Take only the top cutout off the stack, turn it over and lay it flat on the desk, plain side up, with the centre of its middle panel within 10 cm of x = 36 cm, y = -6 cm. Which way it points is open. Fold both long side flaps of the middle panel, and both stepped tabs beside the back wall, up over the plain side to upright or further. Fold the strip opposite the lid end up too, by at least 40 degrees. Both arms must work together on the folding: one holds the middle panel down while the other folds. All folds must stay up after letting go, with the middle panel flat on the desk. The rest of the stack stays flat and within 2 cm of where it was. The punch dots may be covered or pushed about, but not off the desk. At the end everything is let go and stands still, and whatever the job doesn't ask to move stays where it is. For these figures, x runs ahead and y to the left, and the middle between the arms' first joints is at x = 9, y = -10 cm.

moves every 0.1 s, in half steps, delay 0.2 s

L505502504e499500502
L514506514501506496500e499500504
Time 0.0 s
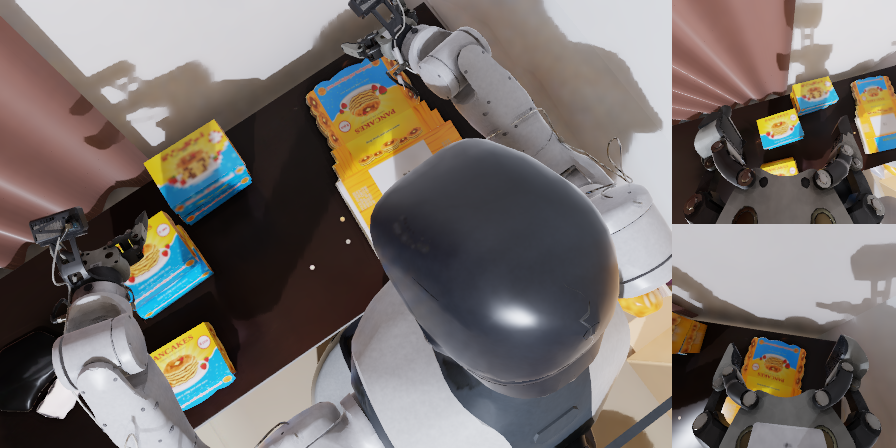C581 R516797396444560557571500570121e607783310 L412759294476559577595496532121e457769190

L530510530504512493500e497500510
L544514544505516488500e496502515
L562520557506520484500e495502519
L577522567508524481500e492502522
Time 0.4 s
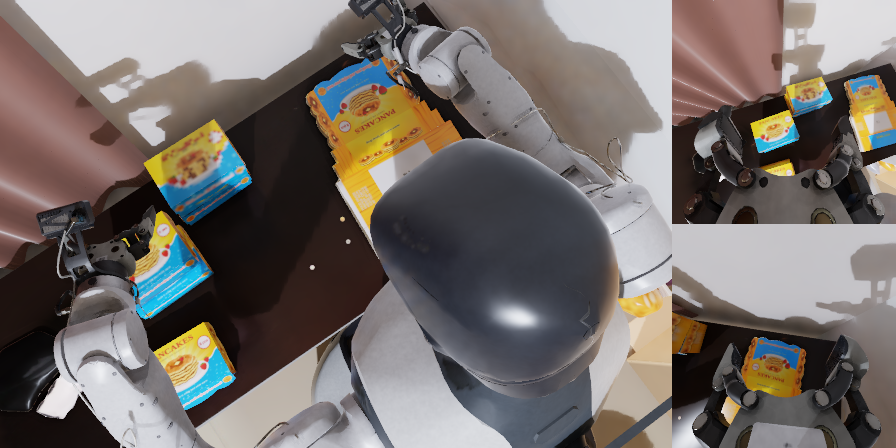C581 R516797396444560557571500570121e607783310 L418761299485559580596491525121e456769191

L595524571506528477500e491502526
L606526573506532474500e490502531
L619526573507532470500e490500534
L628528568506532468500e489500535
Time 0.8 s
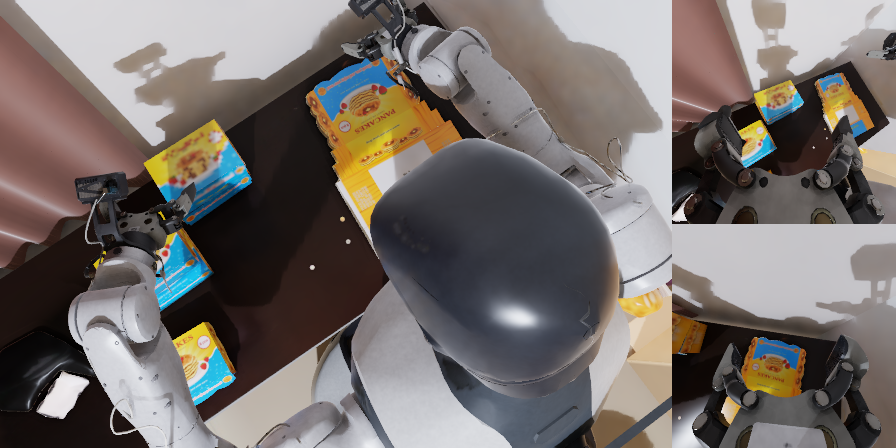C581 R516797396444560557571500570121e607783310 L436765314511554583597474505121e454769196

L635528563504534467500e488498539
L640528557501534464500e487496541
L641530547497530463500e485494543
L641532537494528464500e487494541
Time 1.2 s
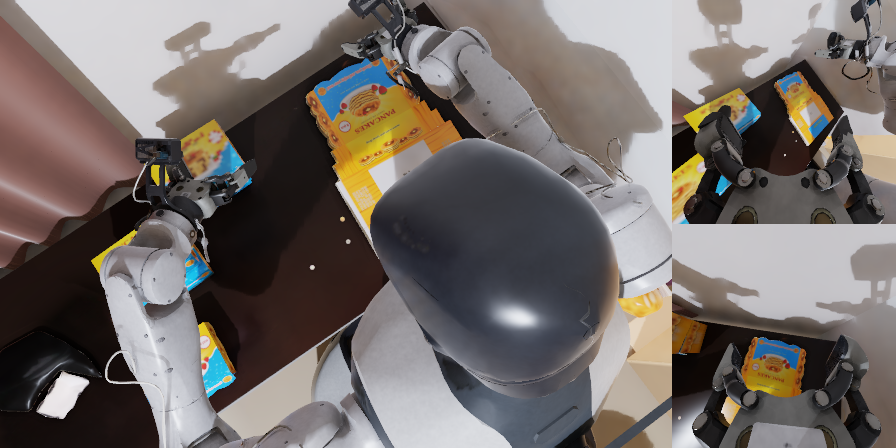C581 R516797396444560557571500570121e607783310 L464770326542545579585451482121e452769204

L636536527491526464500e488492542
L628542518488524464500e488490542
L618548512486520467500e487488541
L606556505480516471500e487486541
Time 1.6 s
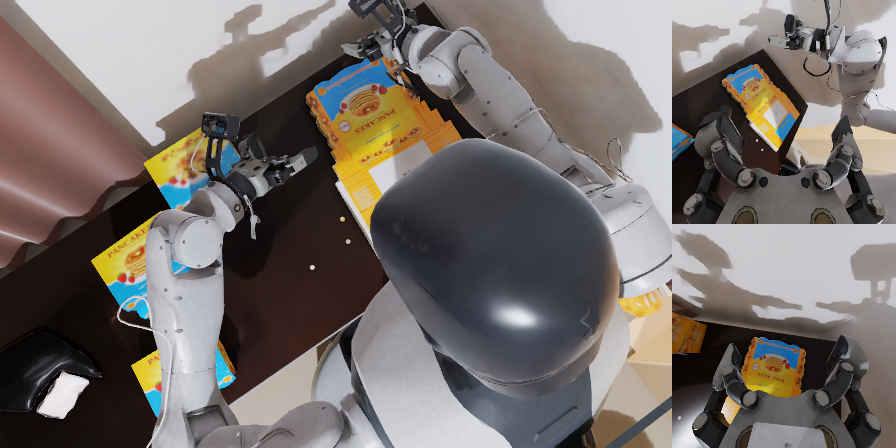C581 R516797396444560557571500570121e607783310 L492777332567533567564429471121e449767212

L592562499478514474500e487484541
L578568494475508477500e488482539
L563576493473504483500e488482537
L547582490472502487500e489482535
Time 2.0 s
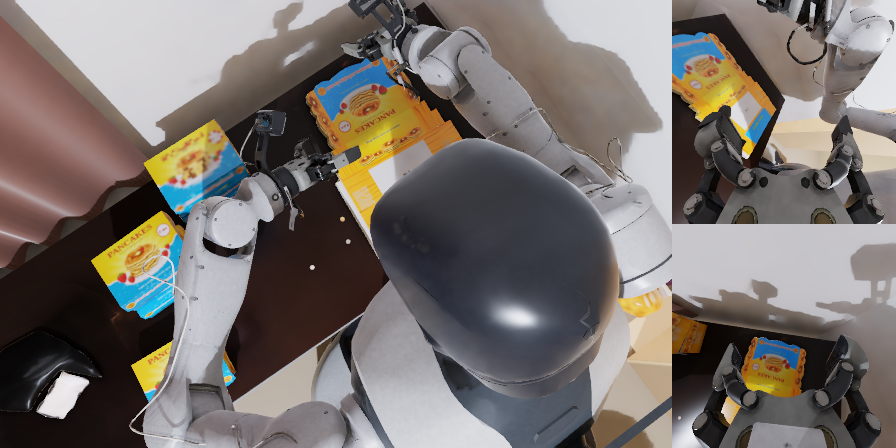C581 R516797396444560557571500570121e607783310 L511788333578527556545413478121e447764220

L530586489472498490500e490480534
L516588487474494494500e490480531
L504588485476494498500e490480528
L493584484476492501500e491480526
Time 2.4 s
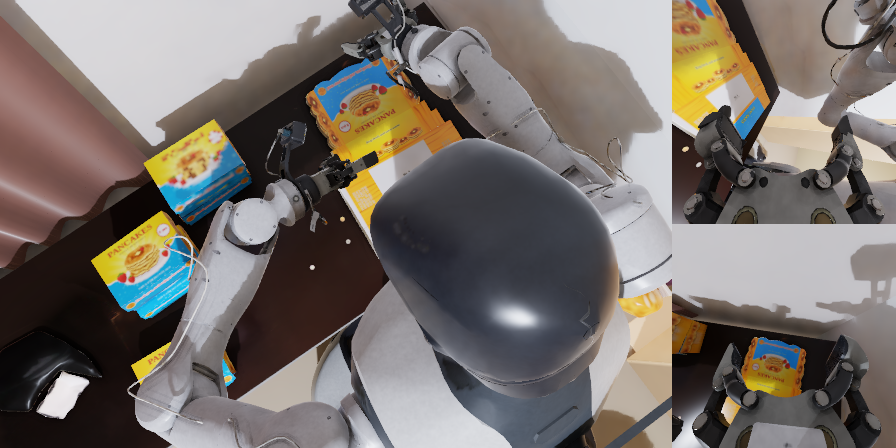C581 R516797396444560557571500570121e607783310 L517805331580530552537407497121e445760226

L483580486479490503500e492482522
L476574485482492506500e493484520
L473566488485492506500e495484519
L471554491488492505500e496486515
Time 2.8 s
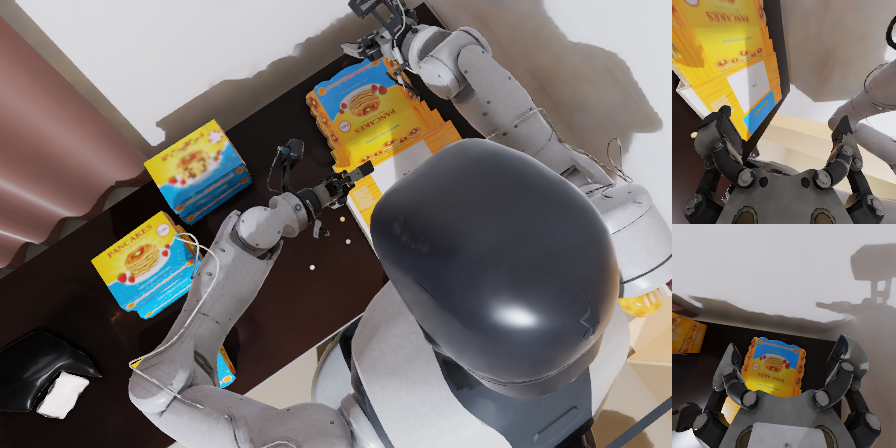C581 R516797396444560557571500570121e607783310 L514821328576539552538408514121e443757230

L475544492489494507500e497490510
L481530495493494505500e496492507
L490516497e498494506
L497508497e500498503
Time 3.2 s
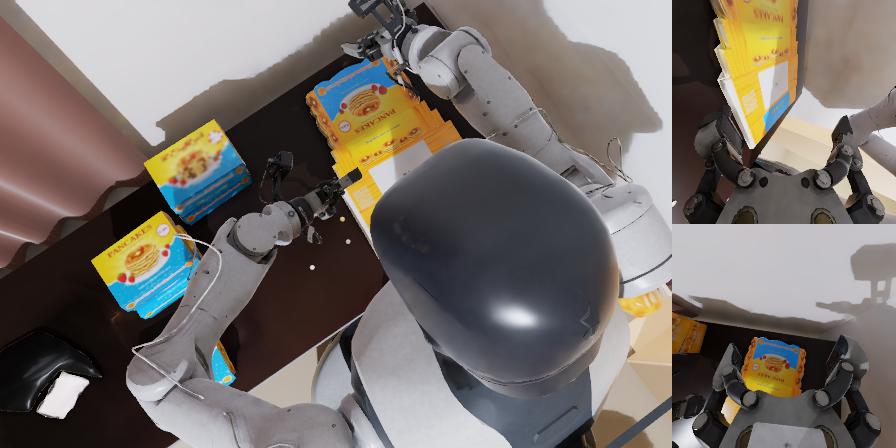C581 R516797396444560557571500570121e607783310 L509830327571545554540411523121e442755233

hold
hold
hold
hold
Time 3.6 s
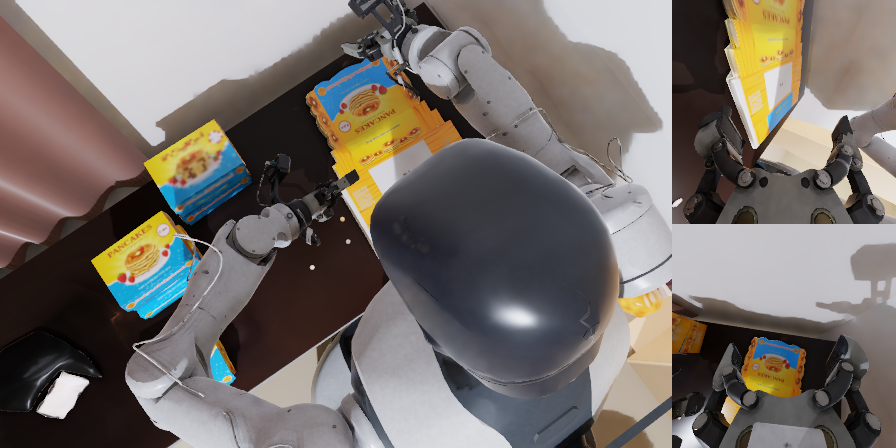C581 R516797396444560557571500570121e607784309 L509831326571546554540411523121e442754234

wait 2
R509510492497508500491 L497504503
R519520487494514501491 L494510508
R530536473493522499475 L494514508498500499495
R541544469491530498480 L495514509498500499495
R542552459490528497464 L495512509500500500494
R540552458491526495474 L495510509
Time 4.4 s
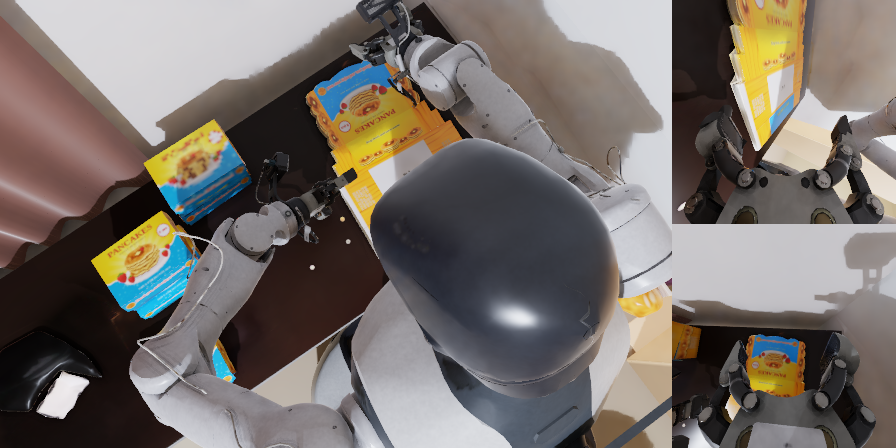C581 R522803393455563563582502557096e608785303 L507834328571546553540411523117e443755235

R532544464494520495484 L498508506
R532542464495516493469 L498506506
R538546464496514489471 L498506506
R542552459496514486482 L496508507
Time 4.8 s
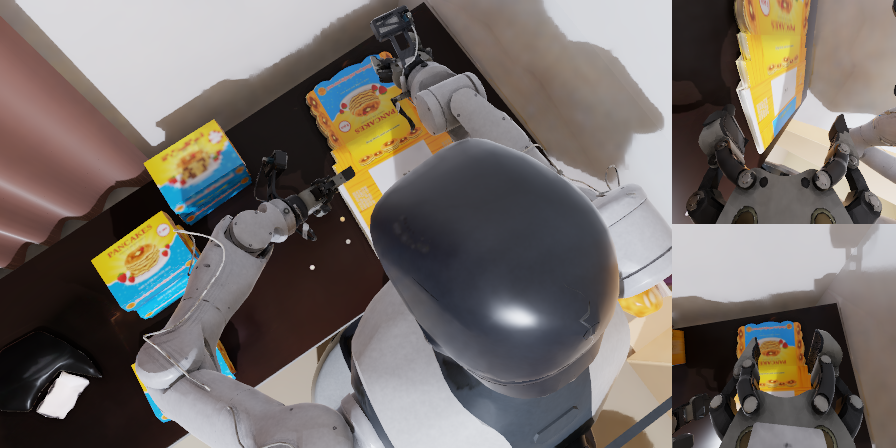C581 R531811386468567567590500543061e610787295 L507836329571546553540411523114e445756237

R545550459497512482483 L496508507500500497494
R546546457497508479486 L496508507500498497494
R543542461499506479491 L495510506
R546540460499506476488 L498508506
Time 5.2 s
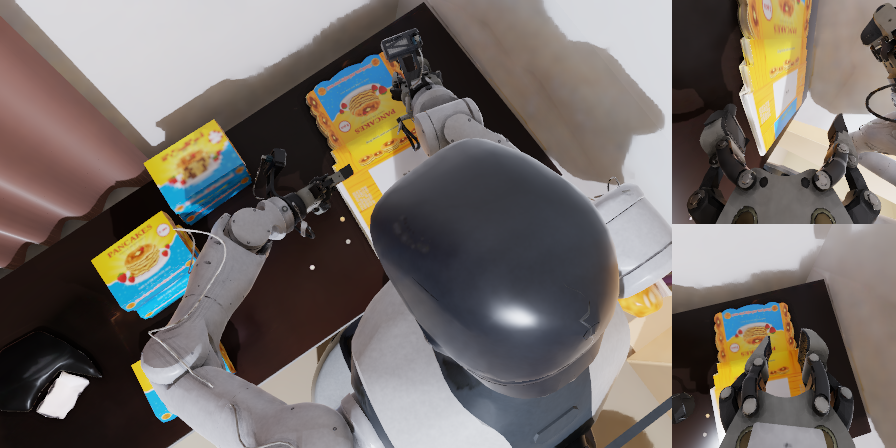C581 R540821379483571568593489534031e613788289 L506837331571545554539411523109e447757238

R549540457499506473489 L496508507
R539532465501506477493 L496508507
R537540468499506479488 L495508506500500500495
R541548466499506476489e489504460 L495508506500500500495
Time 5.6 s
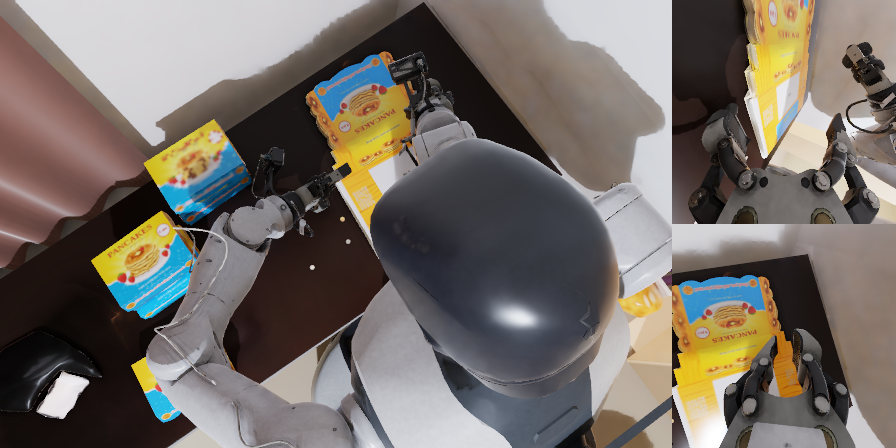C581 R549828372499572570592473529020e616787285 L505839332571545554539411523109e448758239

R534544468499504479494e483506452 L498508506
R519556474496504489492 L498508506
R512560486498502493493 L496510507
R508546491 L496508507
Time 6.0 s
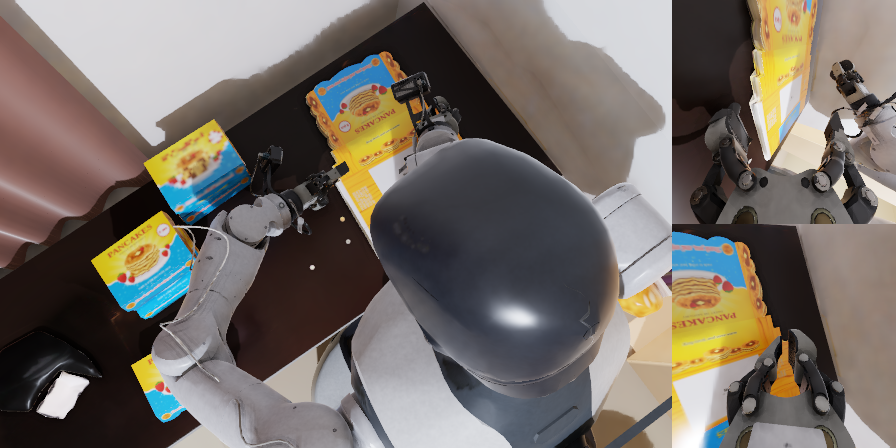C581 R556836367511571570588461526002e614788280 L504841333571545554539411523104e450759241

R502536494e484504479 L500502503
R500534497e480504478
R502536494
R501530496
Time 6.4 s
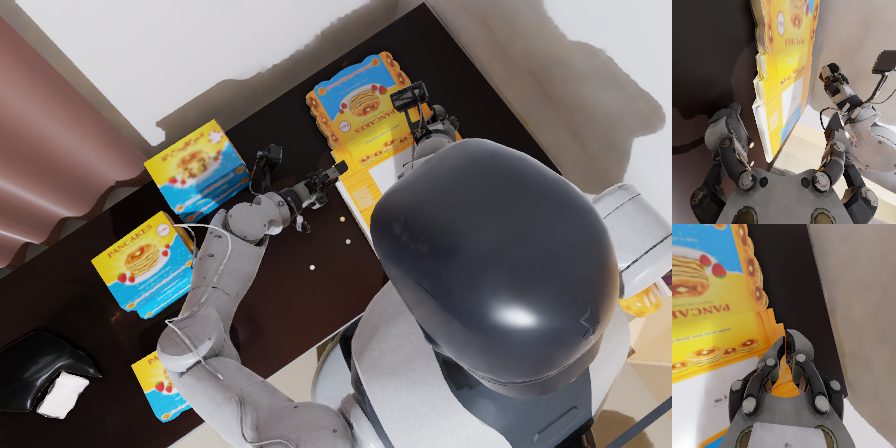C581 R557844366512570570587459526000e612788277 L504842334571545554539411523104e451760242

R501516498
R500510500
R500512500e485502487
R500514500e483502483
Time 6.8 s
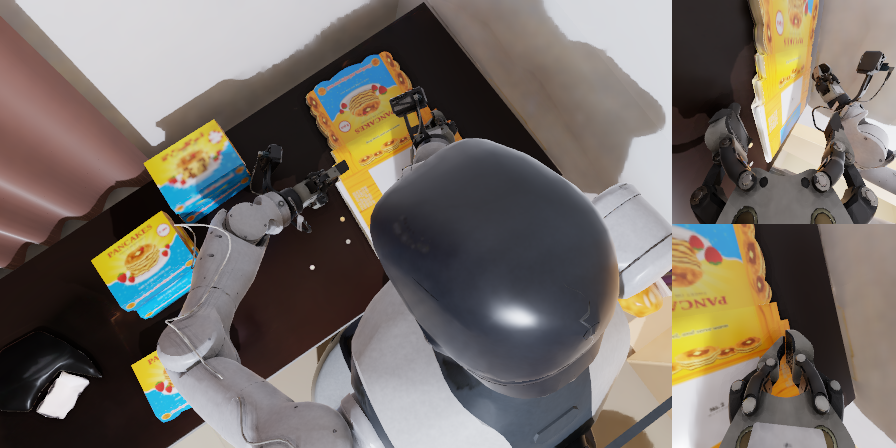C581 R557848366512571570587459526000e611789276 L504841334571545554539411523104e451760242

R503514497
R501512498
R501514498
R500512497
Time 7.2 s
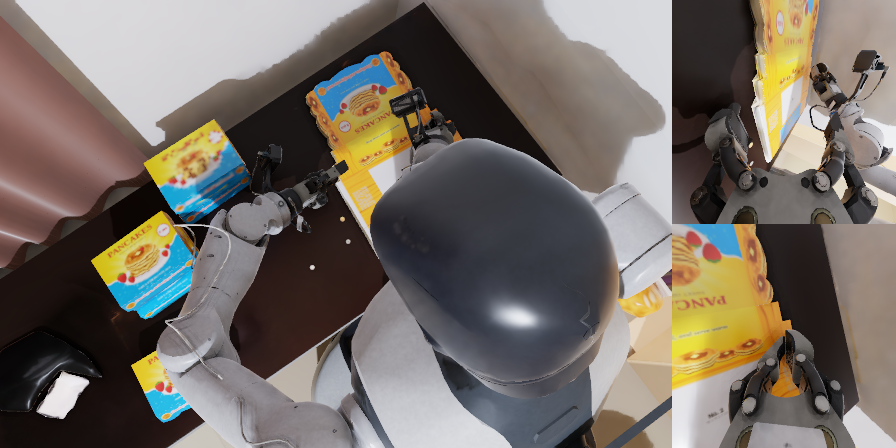C581 R557851366512571570587459526000e609789274 L504841334571545554539411523104e451760242

R500506500
hold
hold
hold
